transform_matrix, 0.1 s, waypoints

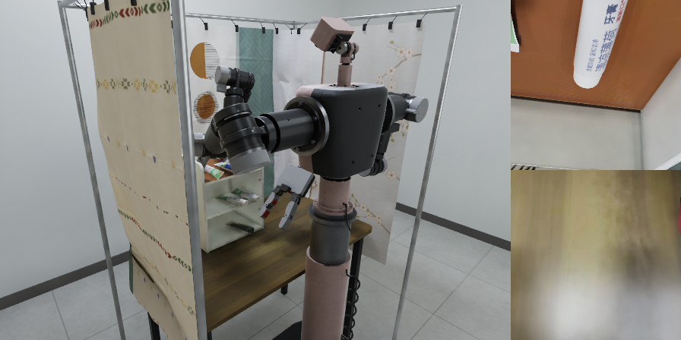R 298 5 122, 0 66 -75, 100 0 1, 106. L 508 167 369, 56 5 -83, -13 99 -3, 106. Camera -596 848 805, 72 -60 -34, -64 -77 0
right matrix: -0.007 1.000 0.005 0.298 0.754 0.002 0.657 0.005 0.657 0.008 -0.754 0.122; gripper: 0.106
left matrix: -0.821 -0.128 0.557 0.508 -0.123 0.991 0.048 0.167 -0.558 -0.029 -0.829 0.369; gripper: 0.106

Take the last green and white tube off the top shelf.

right matrix: -0.007 1.000 0.002 0.297 0.755 0.004 0.655 0.005 0.655 0.006 -0.755 0.121
left matrix: -0.830 -0.086 0.551 0.512 -0.079 0.996 0.036 0.166 -0.552 -0.014 -0.834 0.365; gripper: 0.068
